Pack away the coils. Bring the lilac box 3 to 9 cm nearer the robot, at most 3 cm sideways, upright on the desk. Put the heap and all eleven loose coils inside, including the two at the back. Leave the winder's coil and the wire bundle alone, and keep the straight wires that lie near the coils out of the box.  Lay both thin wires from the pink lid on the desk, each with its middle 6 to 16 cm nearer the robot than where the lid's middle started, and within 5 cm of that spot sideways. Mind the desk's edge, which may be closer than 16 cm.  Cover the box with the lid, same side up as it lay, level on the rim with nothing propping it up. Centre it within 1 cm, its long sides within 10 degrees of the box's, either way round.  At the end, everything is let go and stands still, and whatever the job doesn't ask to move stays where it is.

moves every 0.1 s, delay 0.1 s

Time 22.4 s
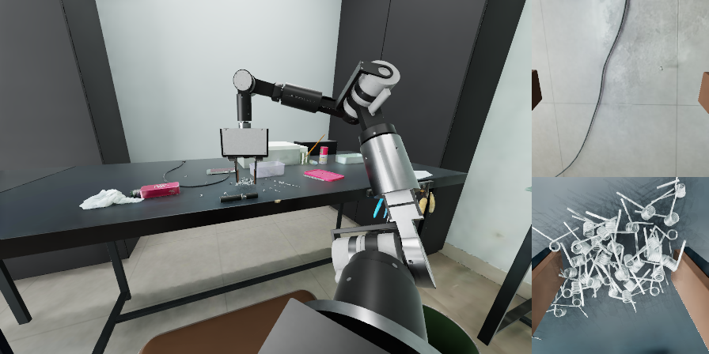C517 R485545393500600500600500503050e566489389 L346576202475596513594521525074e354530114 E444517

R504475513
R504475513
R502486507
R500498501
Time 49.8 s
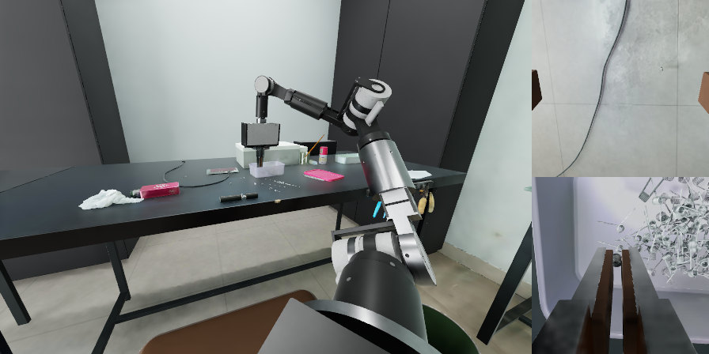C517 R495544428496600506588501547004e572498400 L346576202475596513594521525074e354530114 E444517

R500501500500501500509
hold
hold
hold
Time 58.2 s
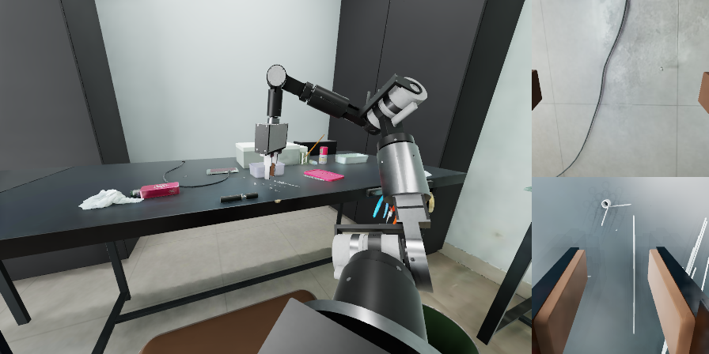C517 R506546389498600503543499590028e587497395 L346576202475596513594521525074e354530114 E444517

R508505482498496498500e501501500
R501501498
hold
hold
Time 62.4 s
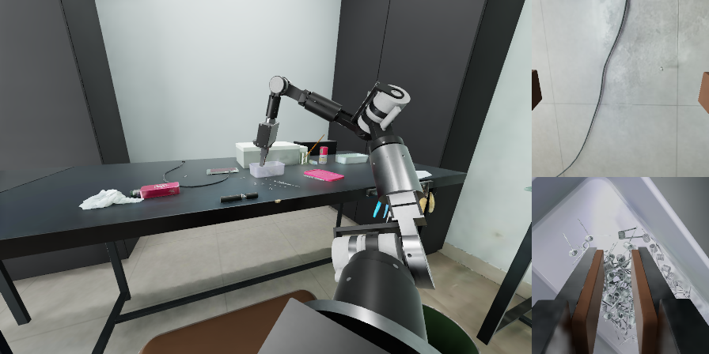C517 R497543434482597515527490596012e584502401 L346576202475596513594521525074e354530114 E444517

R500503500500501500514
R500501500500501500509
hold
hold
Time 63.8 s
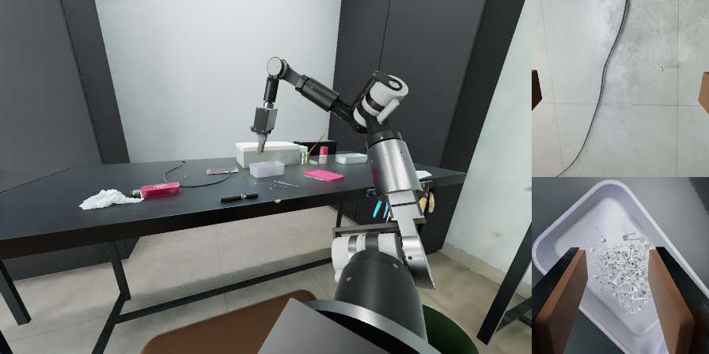C517 R494525431482597516528490595028e575495395 L346576202475596513594521525074e354530114 E444517

R491464493
R494480496
R497496499
hold
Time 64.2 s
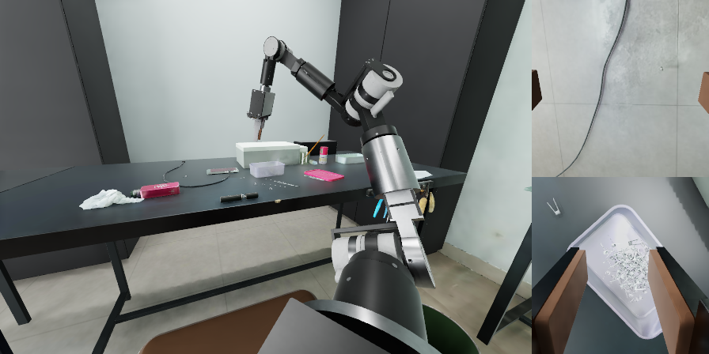C517 R492516430482597516528489595028e568491392 L346576202475596513594521525074e354530114 E444517

hold
hold
R490520494498492496500e493504505
R472563481495473487500e478512516
R468593469491460481500e469520523
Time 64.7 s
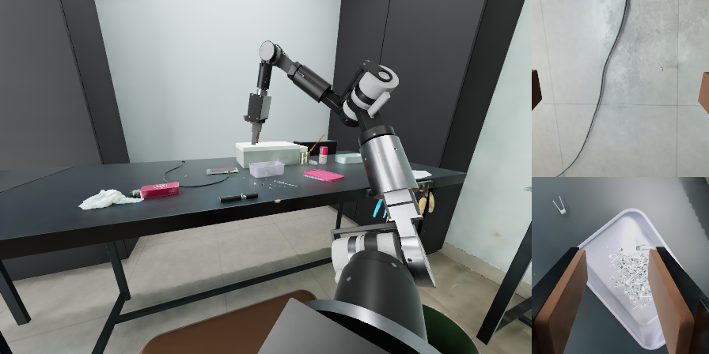C517 R486528425488599510507491599028e565493394 L346576202475596513594521525074e354530114 E444517

R480577471491469485500e474518519
R493533487496488494500e489508508
R499506498
hold
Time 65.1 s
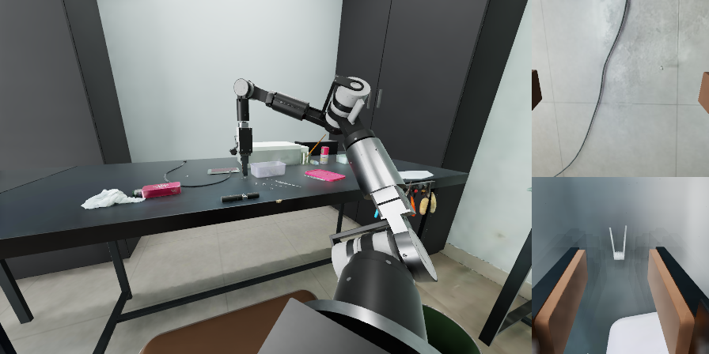C517 R480547418500600500480500598028e558497400 L346576202475596513594521525074e354530114 E444517

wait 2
R501506500
R502512500
R501508500
R500504501
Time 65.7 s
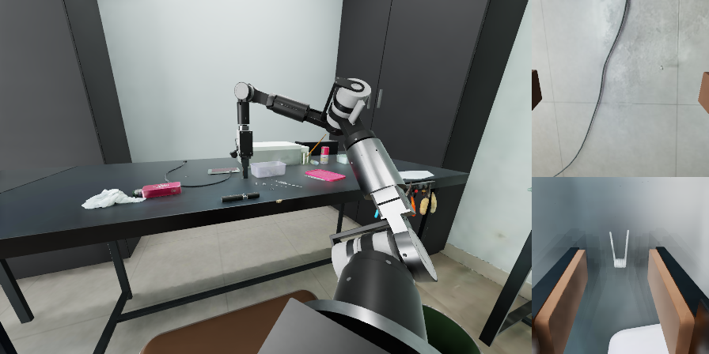C517 R481550418500600500479500598028e559498400 L346576202475596513594521525074e354530114 E444517

R500504501
R501503500500500500477
R500501500500500500477
R500500500500500500494
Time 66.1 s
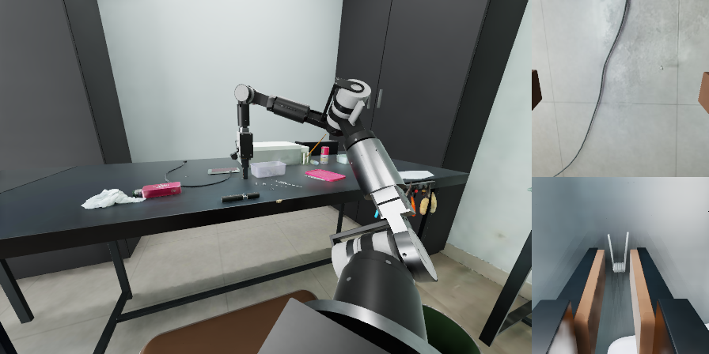C517 R481551418500600500479500598006e559498401 L346576202475596513594521525074e354530114 E444517

hold
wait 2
R500493500500500500505
R500486500
R499469500
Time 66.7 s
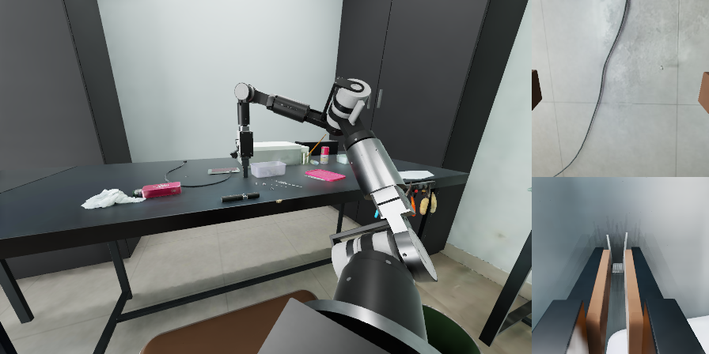C517 R481548418500600500479500598006e558497399 L346576202475596513594521525074e354530114 E444517

R499455500
R498474500
R499494500
hold
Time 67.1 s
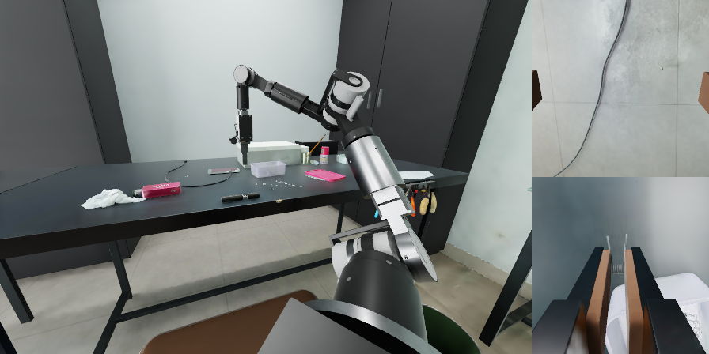C517 R481537418500600500479500598006e556495396 L346576202475596513594521525074e354530114 E444517

hold
R507500509503496502500e513500501
R524501528510487505500e540501503
R536502539514480507500e558504503
R529502530511484505500e547505502
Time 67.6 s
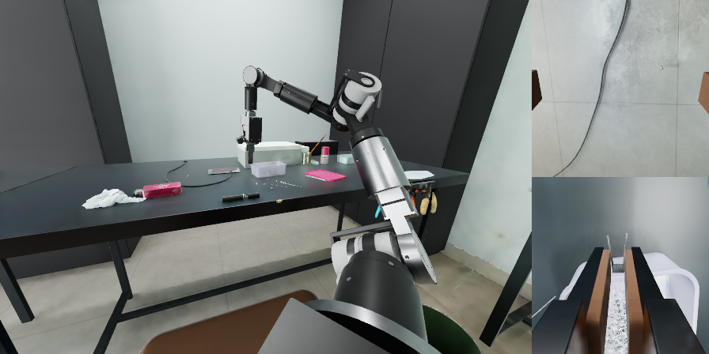C517 R490538429492599513462485591006e565495397 L346576202475596513594521525074e354530114 E444517

R513501511504494501500e519503501
R503500501
hold
hold
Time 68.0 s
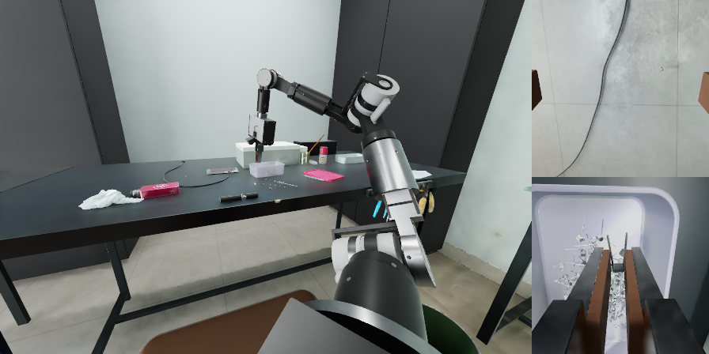C517 R493538432490598516457481588006e574496397 L346576202475596513594521525074e354530114 E444517

hold
R500506500
R500512500
R500514500
R500514500
R501510500
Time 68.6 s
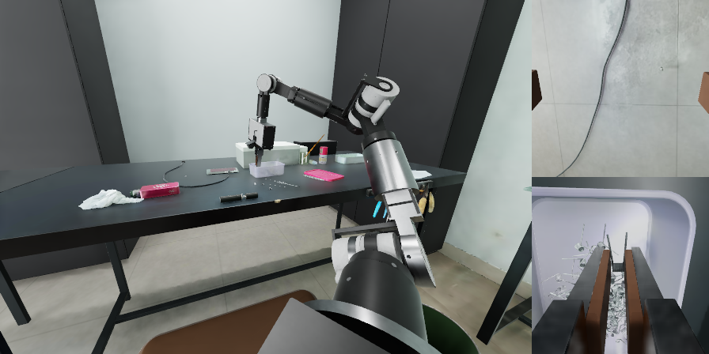C517 R493543432490598516457481588006e575497398 L346576202475596513594521525074e354530114 E444517

R501503500500500500514
R500500500500500500509
hold
hold
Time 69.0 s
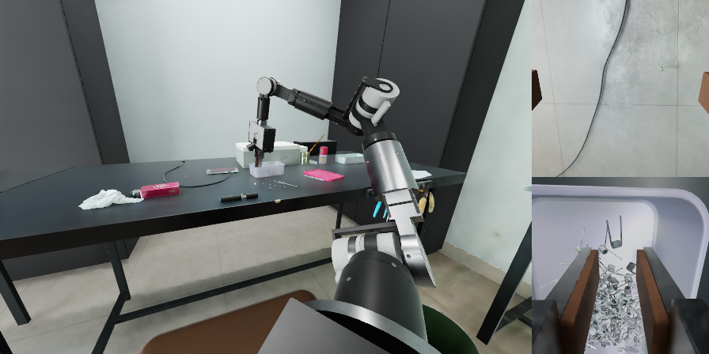C517 R493544432490598516457481588016e576498399 L346576202475596513594521525074e354530114 E444517

hold
hold
hold
R500491500
R500482500
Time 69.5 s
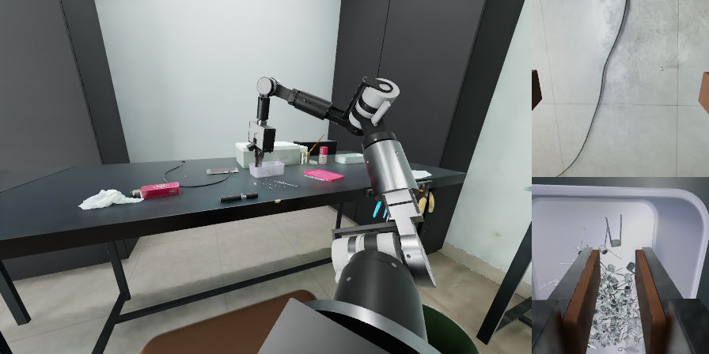C517 R493543432490598516457481588016e575497398 L346576202475596513594521525074e354530114 E444517

R499469488500500501512
R499458476500500501512
R499475485501500500505
R499495497
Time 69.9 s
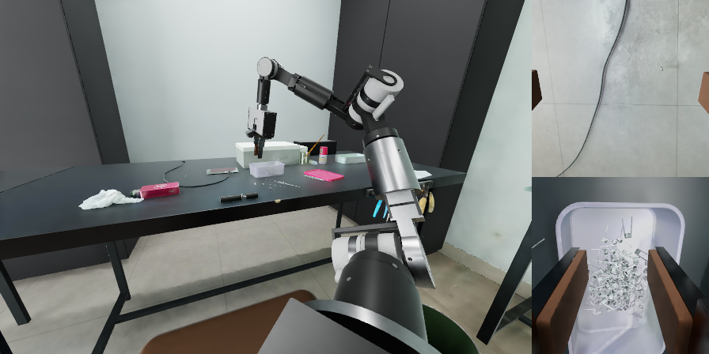C517 R493530426490598516457481588028e573493394 L346576202475596513594521525074e354530114 E444517

hold
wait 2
R498506492499495499500e500501501
R494519473497482495500e499503504
R493532452494468492500e498505506
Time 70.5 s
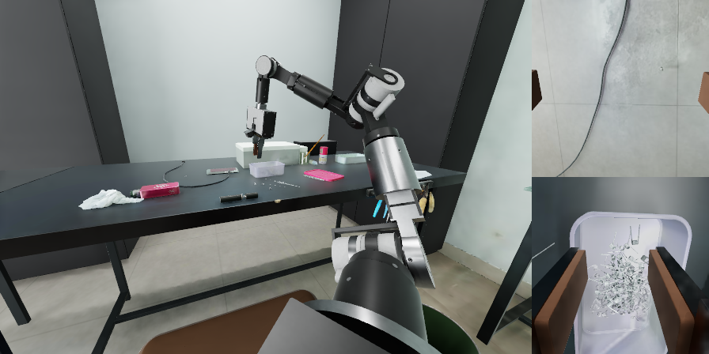C517 R492534420491599513445484582028e572493394 L346576202475596513594521525074e354530114 E444517

R498538442492462491500e499506507
R504533448493466492500e499505506
R504521465495478495500e499503504
R502508487498492498500e499501501
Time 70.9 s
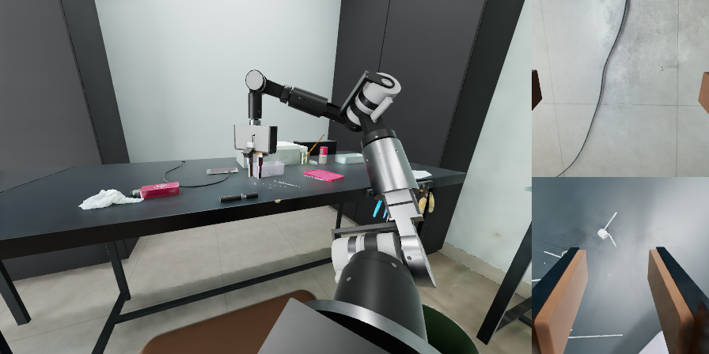C517 R492547399499600500413499549028e572495396 L346576202475596513594521525074e354530114 E444517

R501502498
hold
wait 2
R500502500500492500494
R500504501500485500494
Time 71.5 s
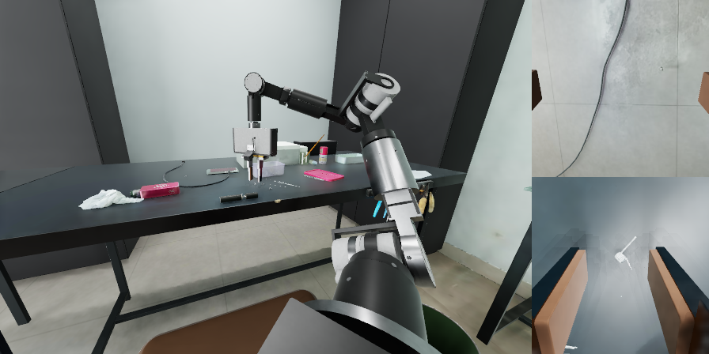C517 R492548399499600500409499543026e572496397 L346576202475596513594521525074e354530114 E444517

R500505501500484500500
R500505501500484500500
R500505501500491500500
R500505500
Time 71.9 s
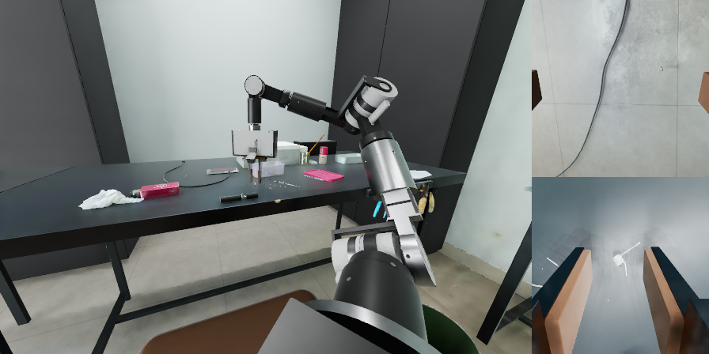C517 R492550399499600500403499523024e572497399 L346576202475596513594521525074e354530114 E444517

R500505500
R500505500
R500503500500500500482
R500501501500500500482
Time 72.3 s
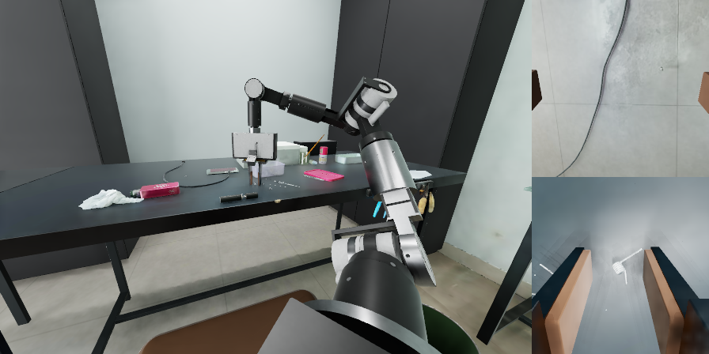C517 R492551399499600500403499523010e572498399 L346576202475596513594521525074e354530114 E444517

hold
hold
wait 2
R500493500500500500505
R500486500
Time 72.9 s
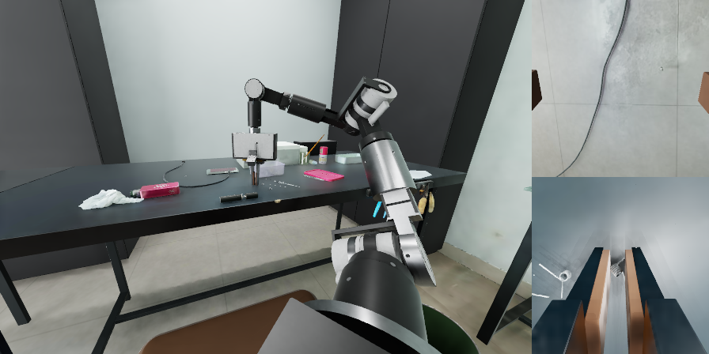C517 R492550399499600500403499523007e572497399 L346576202475596513594521525074e354530114 E444517

R503470511
R506455522
R503472513
R500494502
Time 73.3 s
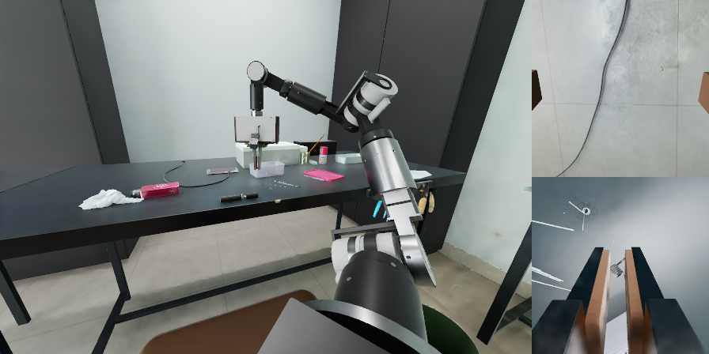C517 R494537405499600500403499523007e570495397 L346576202475596513594521525074e354530114 E444517

hold
hold
R502501516503503504500e511503502
R509503550509510513500e538511505
R517503573513514519500e556519507
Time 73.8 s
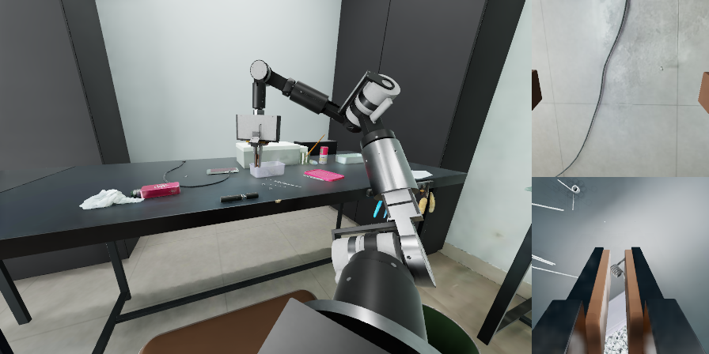C517 R494538415490599507405488529006e576497397 L346576201475596513594521526074e354530114 E444517

R517501559511511515500e545518505
R509500523504504506500e519508502
R502500503
hold
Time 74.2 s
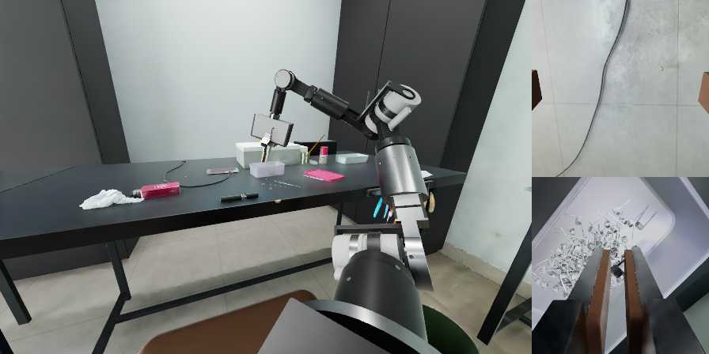C517 R499538430478596518411473536006e589502399 L346576202475596513594521525074e354530114 E444517

hold
hold
R500507500
R500513500
R500513500
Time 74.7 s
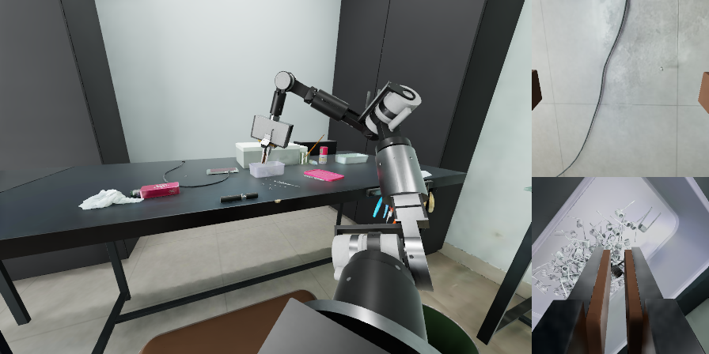C517 R499541430478596518411473536006e589502399 L346576202475596513594521525074e354530114 E444517

R500512500
R501509500
R501504500500501500514
R500501501500501500509
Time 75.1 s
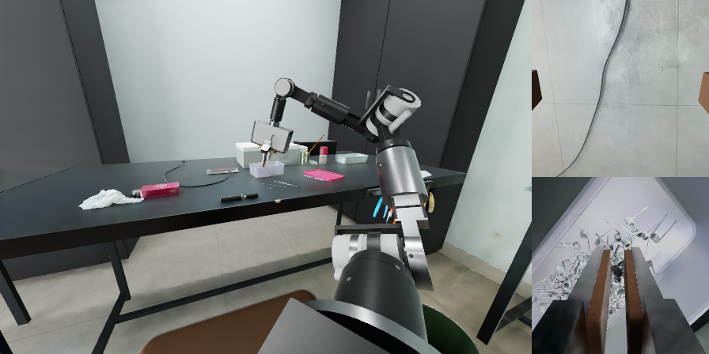C517 R499544430478596518411473536014e591504400 L346576202475596513594521525074e354530114 E444517

hold
hold
hold
hold
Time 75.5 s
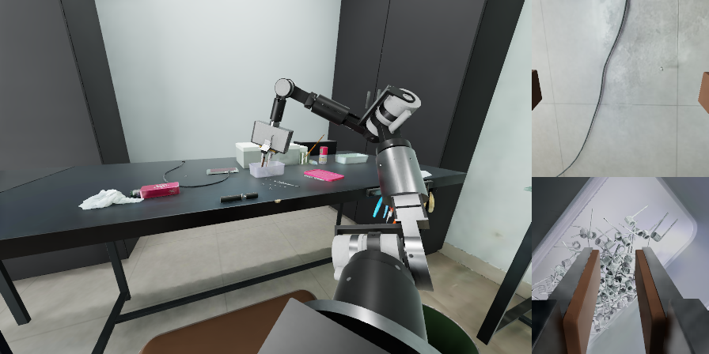C517 R499544430478596518411473536016e591504400 L346576202475596513594521525074e354530114 E444517

hold
R500491500
R500482500
R500479493500499500513
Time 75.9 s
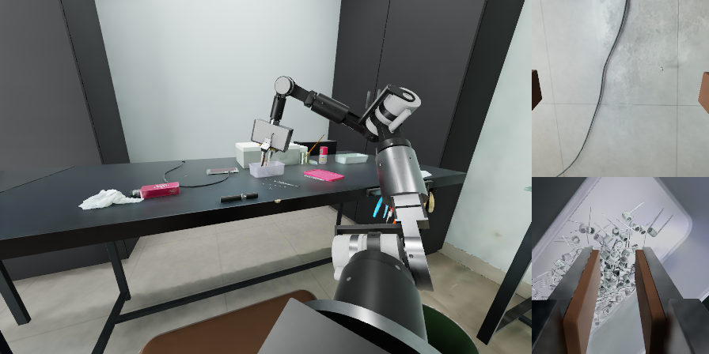C517 R499541430478596518411473537016e590502399 L346576202475596513594521525074e354530114 E444517

R501478486500499500513
R500487492
R500497498
hold
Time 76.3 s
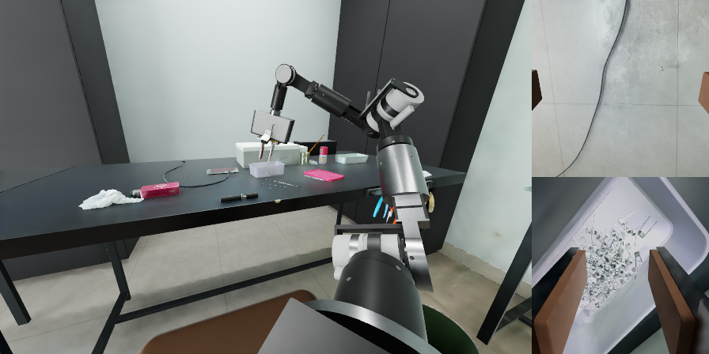C517 R500535426478596518411473536028e588500397 L346576202475596513594521525074e354530114 E444517

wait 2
R497508474498493496500e497498499
R500526418492476487500e490494497
R514536385489464479500e485492496
R521528412492471482500e487493497
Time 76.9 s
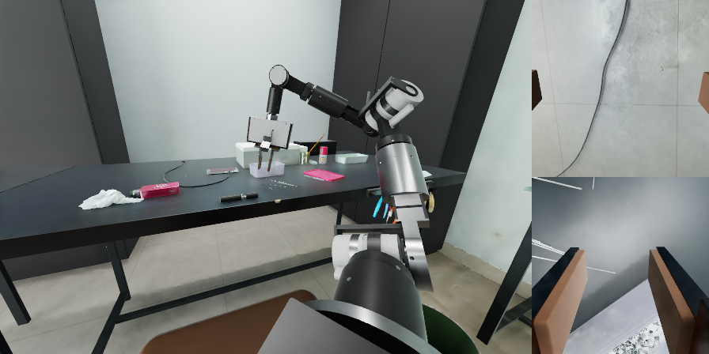C517 R502544396493600503401493507029e586498396 L346576202475596513594521525074e354530114 E444517

R511512465497488492500e494497498
R502502495
hold
hold
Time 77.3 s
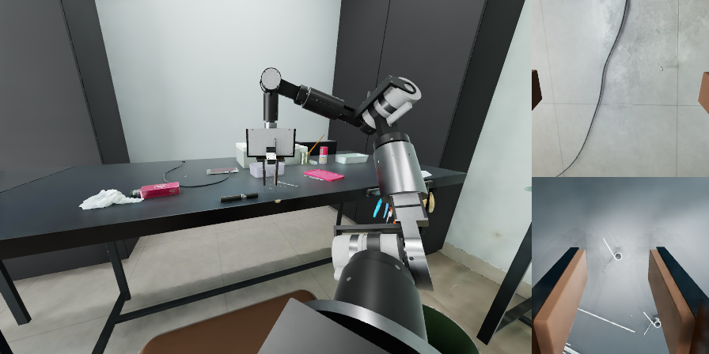C517 R504547387500600500400500497029e583497396 L346576202475596513594521525074e354530114 E444517

hold
R500502500500492500500
R500504500500485500500
R500505500500484500500
R500505501500484500500
R500505501500491500500
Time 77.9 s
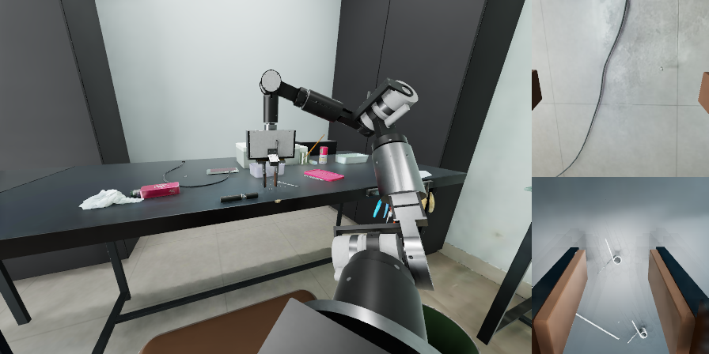C517 R504549388500600500404500473029e583499398 L346576202475596513594521525074e354530114 E444517

R500506500
R500505500
R500504500
R500502500500500500477
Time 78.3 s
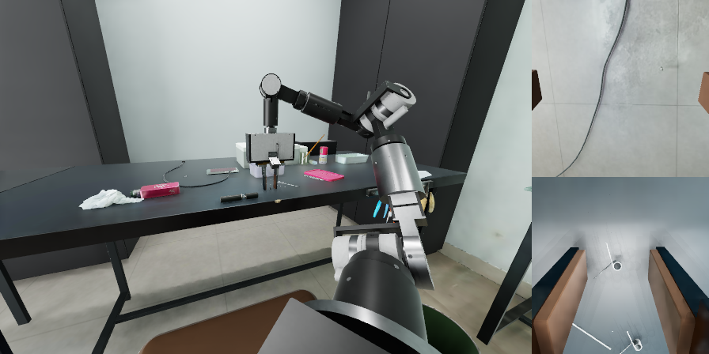C517 R504551388500600500404500471029e583500399 L346576202475596513594521525074e354530114 E444517

R500501500500500500477
R500501500500500500494
hold
hold
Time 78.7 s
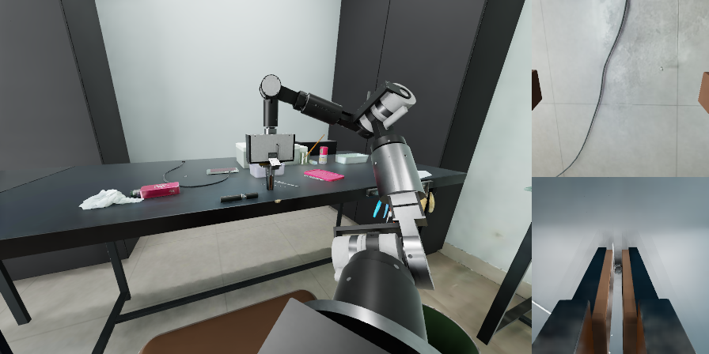C517 R504551388500600500404500471004e583500399 L346576202475596513594521525074e354530114 E444517

hold
R500493500
R500486500
R499469511
R499455523
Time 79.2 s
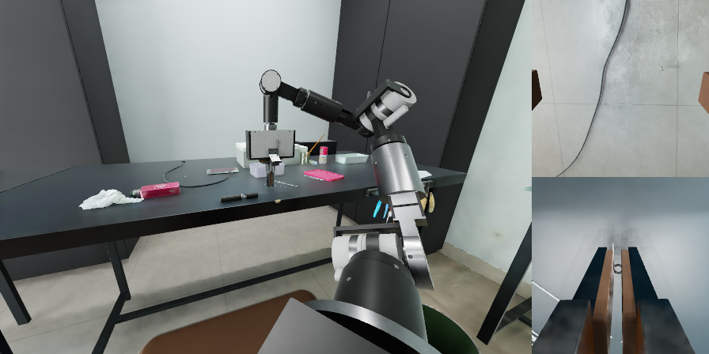C517 R505544390500600500404500471004e582499398 L346576202475596513594521525074e354530114 E444517

R498474514
R498494502
hold
hold
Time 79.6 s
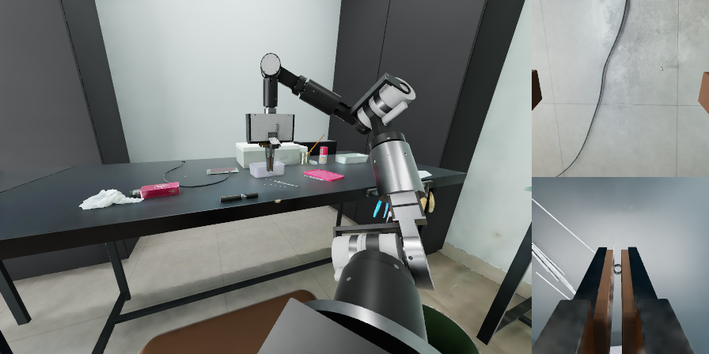C517 R504537393500600500404500471003e580497397 L346576202475596513594521525074e354530114 E444517

hold
R500500501500502500500e501501501
R500500505500506501500e502502501
R499500510500512502500e504502501
R498500515500518503500e506503502
R498500519500522504500e507505503
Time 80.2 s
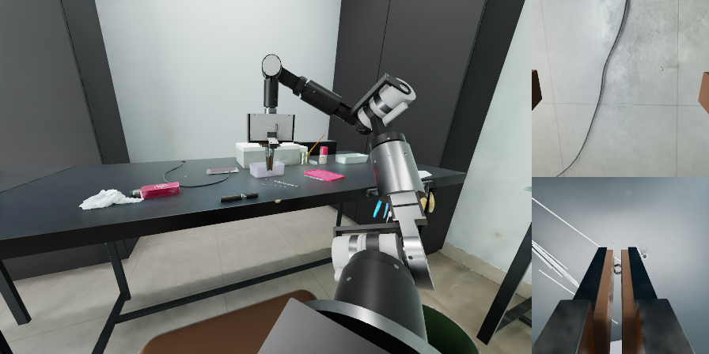C517 R504537397497600500401497488003e581498397 L346576202475596513594521525074e354530114 E444517

R499500522500526505500e509505503
R500500525500529505500e510506503
R501500528499531505500e509506504
R501501529499532506500e510507504
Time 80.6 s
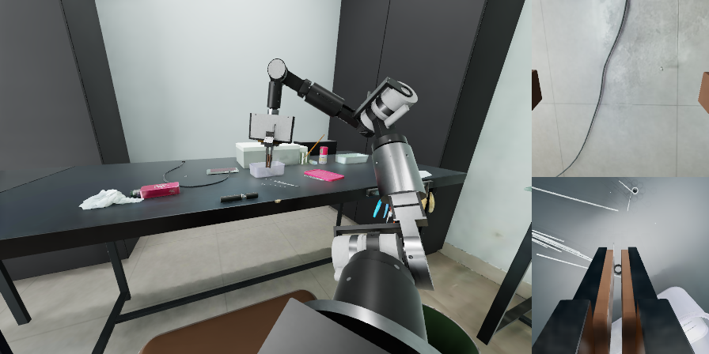C517 R503537408490599503406489532003e584500398 L346576202475596513594521525074e354530114 E444517

R502501530499533506500e511507503
R504501531498533506500e510507503
R505501530498531506500e510507503
R505501528498529506500e509507503
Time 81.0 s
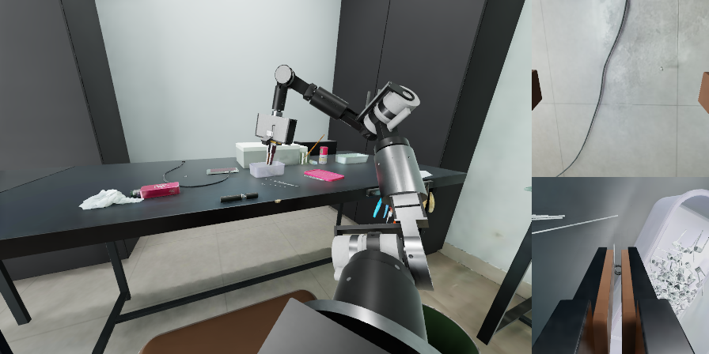C517 R504537422483598508434483573003e588503400 L346576202475596513594521525074e354530114 E444517

R506501526497527506500e508506503
R506501522497523505500e507505502
R505501518498519503500e505504502
R504501513499514502500e503503501
